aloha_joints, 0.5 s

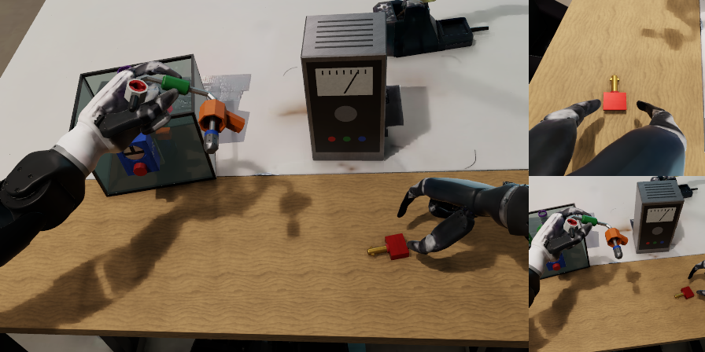R joints -36 -43 28 14 -7 -4 40, 458 -207 47, -16 68 -71, 95 31 8, 42, tips -19 71 181, -20 136 190, -26 87 129, -44 91 126, -64 96 121. L joints -39 38 -36 -15 -53 12 26, 486 82 282, 12 -94 31, 99 14 7, 17, tips 10 99 157, 9 149 162, 19 114 109, 37 109 105, 54 114 103. Camera 12 -189 710, 60 23 -76, 19 -97 -14
[-0.677, 0.658, -0.632, -0.254, -0.931, 0.211, 0.447, 0.22, 0.010, 0.099, 0.157, 0.009, 0.149, 0.162, 0.019, 0.114, 0.109, 0.037, 0.109, 0.105, 0.054, 0.114, 0.103, -0.626, -0.749, 0.485, 0.250, -0.125, -0.070, 0.705, 0.50, -0.019, 0.071, 0.181, -0.020, 0.136, 0.190, -0.026, 0.087, 0.129, -0.044, 0.091, 0.126, -0.064, 0.096, 0.121]

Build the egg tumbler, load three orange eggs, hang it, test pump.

[-0.675, 0.660, -0.629, -0.255, -0.930, 0.212, 0.456, 0.00, 0.010, 0.099, 0.157, 0.009, 0.149, 0.162, 0.019, 0.114, 0.109, 0.036, 0.109, 0.105, 0.054, 0.114, 0.103, -0.675, -0.744, 0.513, 0.357, -0.103, -0.110, 0.767, 0.56, -0.019, 0.071, 0.181, -0.020, 0.136, 0.190, -0.026, 0.087, 0.129, -0.044, 0.091, 0.126, -0.064, 0.096, 0.121]
